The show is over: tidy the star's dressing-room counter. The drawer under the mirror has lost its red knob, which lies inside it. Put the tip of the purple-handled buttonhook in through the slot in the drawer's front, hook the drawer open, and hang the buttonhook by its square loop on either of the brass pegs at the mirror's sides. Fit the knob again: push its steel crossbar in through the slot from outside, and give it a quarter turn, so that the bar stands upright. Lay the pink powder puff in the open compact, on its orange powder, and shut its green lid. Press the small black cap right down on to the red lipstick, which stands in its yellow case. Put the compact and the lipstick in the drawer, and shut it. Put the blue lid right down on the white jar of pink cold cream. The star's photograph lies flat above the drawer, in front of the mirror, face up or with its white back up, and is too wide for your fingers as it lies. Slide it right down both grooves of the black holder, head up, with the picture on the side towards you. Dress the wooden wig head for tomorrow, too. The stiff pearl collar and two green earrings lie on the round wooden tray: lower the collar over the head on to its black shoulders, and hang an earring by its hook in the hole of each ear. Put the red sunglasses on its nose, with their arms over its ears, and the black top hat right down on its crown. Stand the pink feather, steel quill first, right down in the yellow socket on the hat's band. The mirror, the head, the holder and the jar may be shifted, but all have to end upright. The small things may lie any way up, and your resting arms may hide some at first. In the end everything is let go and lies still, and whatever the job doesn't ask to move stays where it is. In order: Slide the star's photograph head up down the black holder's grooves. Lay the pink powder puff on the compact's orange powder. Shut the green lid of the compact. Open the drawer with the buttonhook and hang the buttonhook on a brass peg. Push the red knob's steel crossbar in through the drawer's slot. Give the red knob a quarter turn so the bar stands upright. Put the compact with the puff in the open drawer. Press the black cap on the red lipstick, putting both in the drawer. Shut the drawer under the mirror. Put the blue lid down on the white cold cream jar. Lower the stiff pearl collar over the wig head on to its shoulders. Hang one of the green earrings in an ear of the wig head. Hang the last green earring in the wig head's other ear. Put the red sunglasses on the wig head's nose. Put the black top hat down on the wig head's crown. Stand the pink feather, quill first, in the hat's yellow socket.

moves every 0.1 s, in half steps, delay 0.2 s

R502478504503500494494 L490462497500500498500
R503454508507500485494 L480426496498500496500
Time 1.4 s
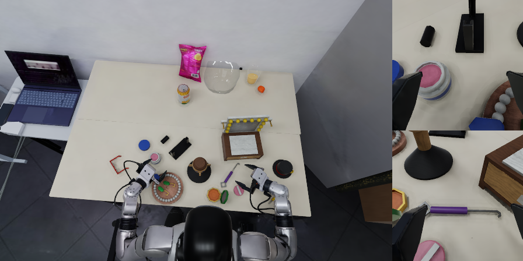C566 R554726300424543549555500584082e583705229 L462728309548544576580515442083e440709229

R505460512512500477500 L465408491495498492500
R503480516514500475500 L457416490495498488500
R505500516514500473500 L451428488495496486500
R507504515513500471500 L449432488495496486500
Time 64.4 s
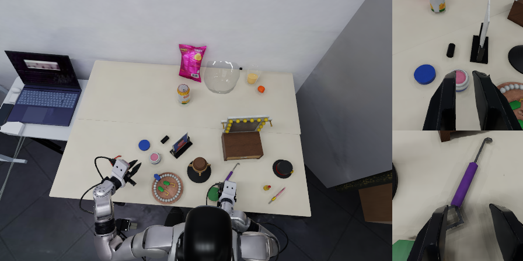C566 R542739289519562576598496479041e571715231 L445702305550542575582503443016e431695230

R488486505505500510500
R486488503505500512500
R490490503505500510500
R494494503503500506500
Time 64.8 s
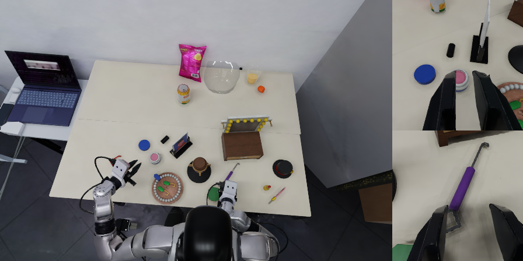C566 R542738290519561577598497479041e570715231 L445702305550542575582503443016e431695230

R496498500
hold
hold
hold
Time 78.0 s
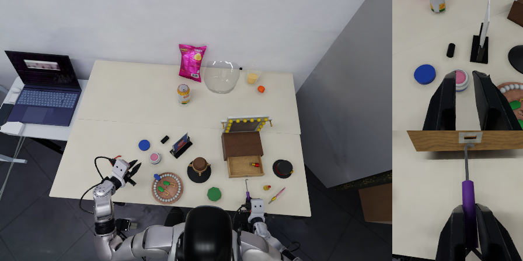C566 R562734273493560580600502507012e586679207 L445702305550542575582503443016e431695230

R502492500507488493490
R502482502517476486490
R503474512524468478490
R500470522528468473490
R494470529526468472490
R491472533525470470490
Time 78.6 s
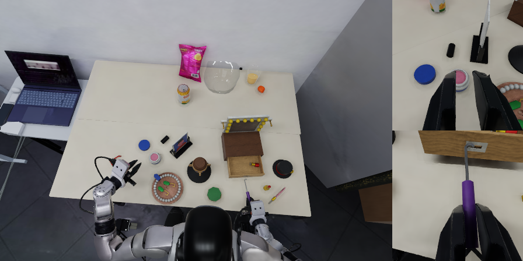C566 R562732274487553584598493519011e587677207 L445702305550542575582503443016e431695230

R488474541523470468490
R488476543523472466490
R486482543519474462490
R484482546517474462490
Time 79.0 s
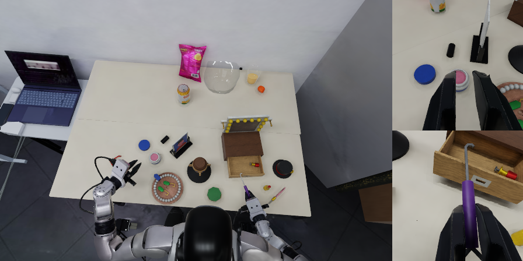C566 R559726280479542588590473535011e588678210 L445702305550542575582503443016e431695230

R480484550515476463490
R478486550515476463490
R479488552513478461490
R478490550510478459490
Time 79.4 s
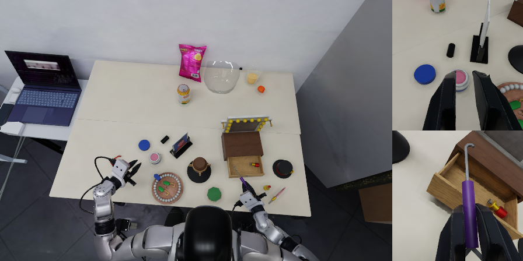C566 R556722289473537589575450543011e590681217 L445702305550542575582503443016e431695230

R480490552510478457490
R480492552510478457490
R483492554508480457490
R483494554508482457490
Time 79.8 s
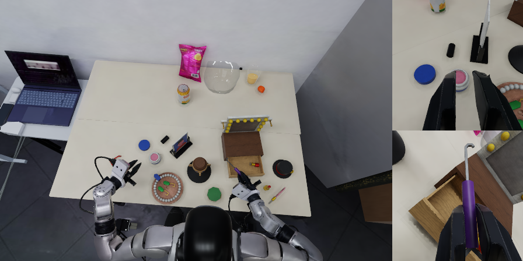C566 R550718299468535588554431547011e591685226 L445702305550542575582503443016e431695230

R489494555508482457490
R489496555508482455490
R491494557508482455490
R489492557508482455490
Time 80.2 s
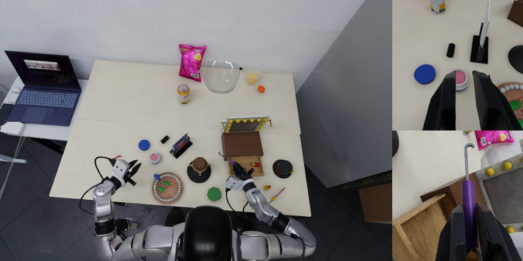C566 R544715308464537585530418549011e591689236 L445702305550542575582503443016e431695230

R493492555508482455490
R493490555508482455490
R493490553508482457490
R491488553508482457490
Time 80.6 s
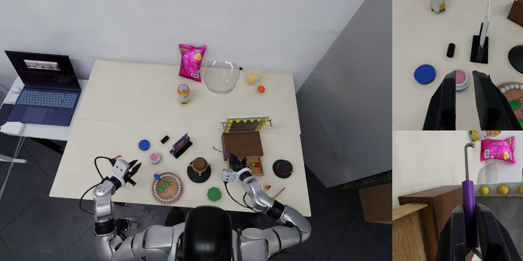C566 R540714317462543582501412547011e589689247 L445702305550542575582503443016e431695230

R494486551508482457490
R494484551508480457490
R496484547508480457490
R494482547506480457490
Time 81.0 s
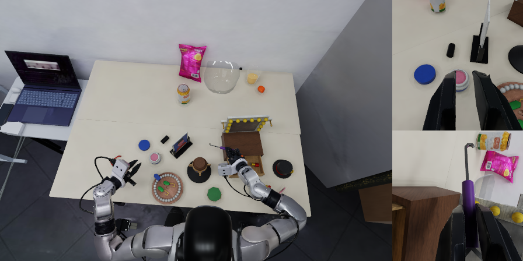C566 R536713324462550578473414543011e586686255 L445702305550542575582503443016e431695230

R496482543506480459490
R498480542506480459490
R499482538506478459490
R499480536505480461490
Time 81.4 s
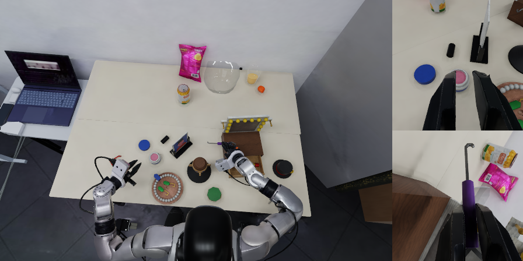C566 R533713330463558573447423535011e583683262 L445702305550542575582503443016e431695230

R502480528506488473490
R504478526506488475490
R502474526506486475490
R502472528506488477490
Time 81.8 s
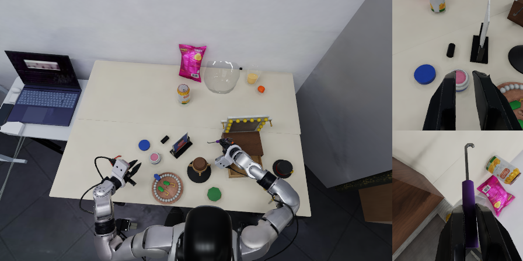C566 R531714333467566568428436526011e579679267 L445702305550542575582503443016e431695230

R502476526504486476490
R502474524503482470490
R502474522503478466490
R504476520503478464490
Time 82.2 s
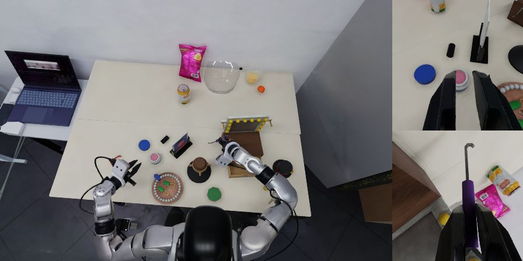C566 R530713334470571564416448517012e576676270 L445702305550542575582503443016e431695230

R506478518503478464490
R505476516503476464490
R509476513502486478490
R507476513503496492490
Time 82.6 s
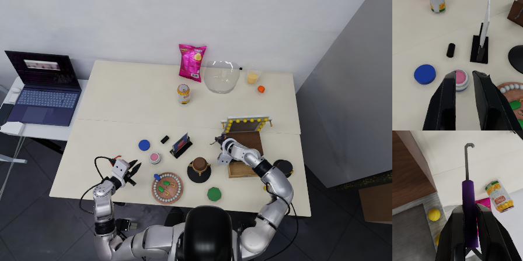C566 R529714335476578558405469502012e572672274 L445702305550542575582503443016e431695230

R505474516506502501490
R500470518508504503490
R500468518508504503490
R500468518508504505490
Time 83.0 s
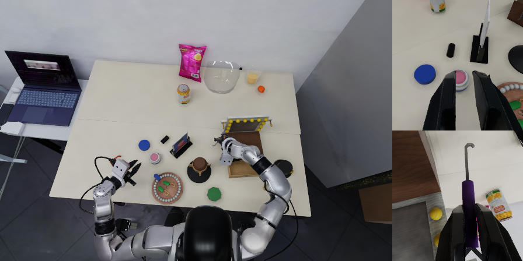C566 R530714334479581555403477497012e570670275 L445702305550542575582503443016e431695230

R499474514507504505490
R499482510504502504490
R501488506
R500494502
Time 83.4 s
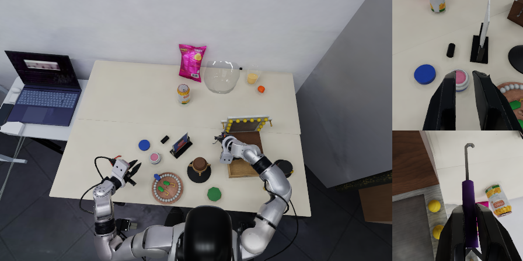C566 R530712336479579558403476498012e570669275 L445702305550542575582503443016e431695230

hold
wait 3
R495500507
R491500517
R492500523
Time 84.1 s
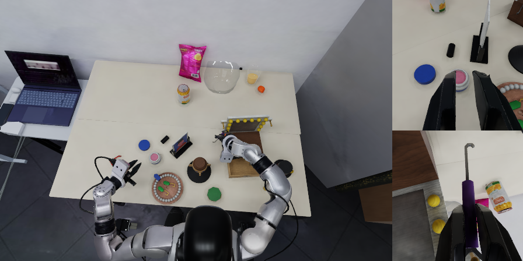C566 R530711337479578559403476498012e569669275 L445702305550542575582503443016e431695230

R502504524
R508508523
R506508522
R508506517
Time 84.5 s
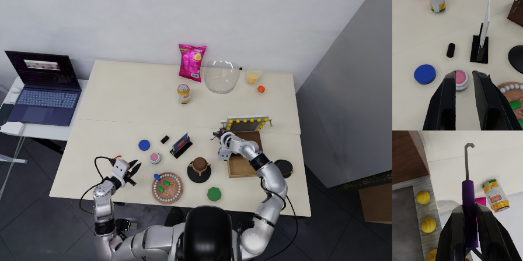C566 R527710340478578558403474498012e566669277 L445702305550542575582503443016e431695230

R507508515
R507510515
R505510512
R509512507
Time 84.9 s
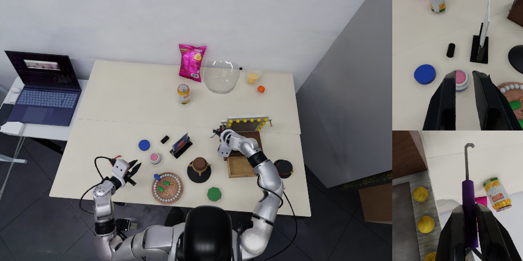C566 R527710343478578558403474498012e563669279 L445702305550542575582503443016e431695230

R508514503
R506514501
R506512501
R506510501
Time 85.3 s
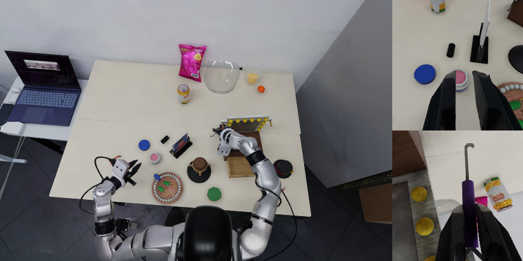C566 R527711344478578559403474498012e561669279 L445702305550542575582503443016e431695230

R506510501
R506510499
R506510499
R504508500
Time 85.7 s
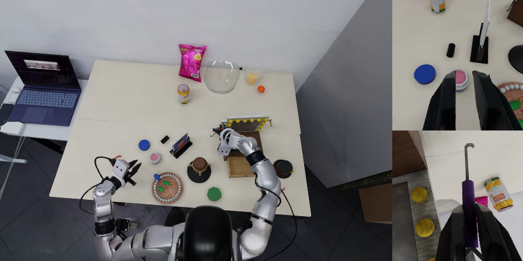C566 R528711345478578559403474498012e561669279 L445702305550542575582503443016e431695230

R502506500
hold
hold
hold
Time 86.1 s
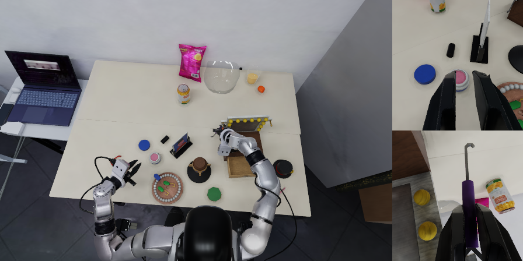C566 R528712345479578558403476498012e561669279 L445702305550542575582503443016e431695230

hold
R500500500500500500516
R500500500500500500516
R500500500500500500513
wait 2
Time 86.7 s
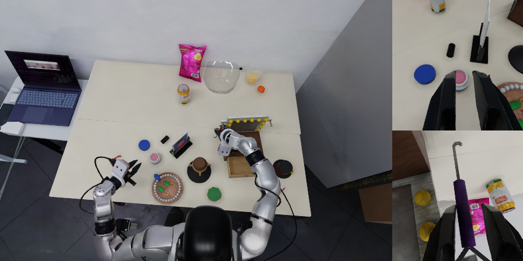C566 R528713345479578559403476498025e561669279 L445702305550542575582503443016e431695230

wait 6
R507478483
R513458467
R515454444496508504505
R504462431495514507505
